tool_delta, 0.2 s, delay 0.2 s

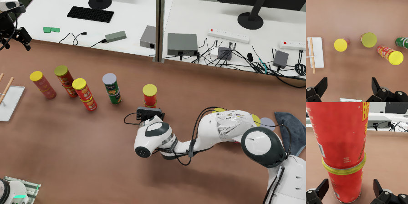R -7 1029 551, 11 49 87, 99 -1 -12, 88. L -567 639 630, -1 100 -7, 99 0 -11, 88. Camera 1083, 0 86 50, 100 0 0

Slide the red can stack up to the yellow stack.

R501490509504502499501 L500500500
